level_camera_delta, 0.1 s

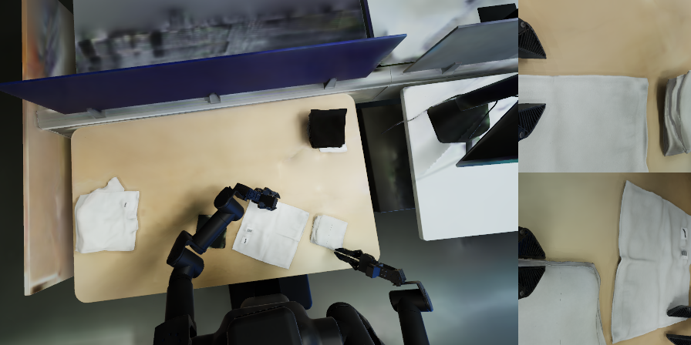R 371 1077 -273, -72 66 19, 26 0 97, 9. L 78 1112 -43, 61 76 -22, -35 1 -94, 48. Camera 1131, -1 100 10, 100 1 0

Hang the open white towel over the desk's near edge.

R500500500500500500491 L501505500500500500501
